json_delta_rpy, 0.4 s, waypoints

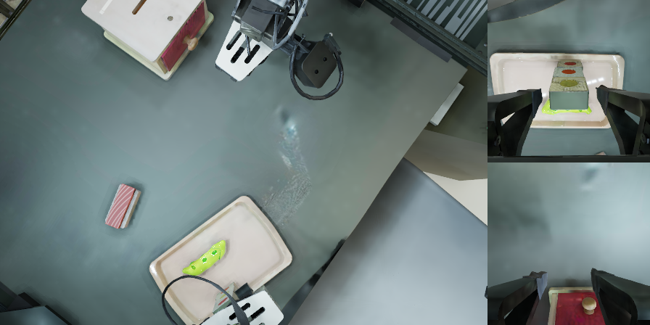R 7 -174 107, 9 0 -100, 1 100 0, 45. L -202 170 109, 0 0 -100, 29 96 0, 55. Camera -127 17 727, 6 -6 -100, -81 -59 -1

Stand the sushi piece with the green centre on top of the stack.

{"left": {"position": {"x": 2.4, "y": 3.4, "z": 40.9}, "rotation": {"roll": 0.1, "pitch": -0.1, "yaw": 0.0}, "grip": 0.91}}
